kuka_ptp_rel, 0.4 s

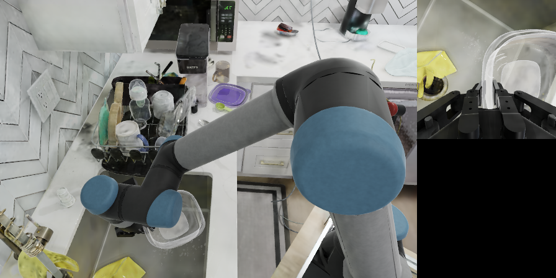R joints -152 -63 106 -126 -107 53, 460 318 49, 5 -30 -95, -41 -88 26, 12. Camera 48 516 814, 48 -53 -70, -74 -67 0

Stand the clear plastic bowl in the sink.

PTP_REL {A1 -0.05, A2 12.71, A3 0.86, A4 -13.93, A5 -0.01, A6 -0.31}
GRIP(12.2)
